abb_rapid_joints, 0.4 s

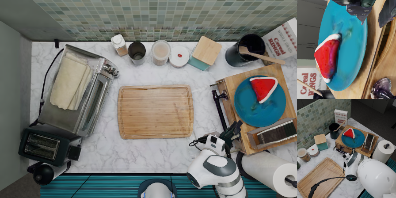R joints -22 -6 -19 -150 -150 154 67, 413 -381 176, 52 -68 -52, -33 40 -85, 22. Camera 496 34 1071, 4 1 -100, 0 -100 -1
MoveAbsJ [-22.0,-6.1,-18.5,-150.0,-150.5,153.6,67.3], vmax, fine, tool0;
g_MoveTo 22.1;

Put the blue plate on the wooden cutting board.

MoveAbsJ [-21.3,-5.4,-18.1,-150.0,-150.4,151.7,68.9], vmax, fine, tool0;
g_MoveTo 22.0;
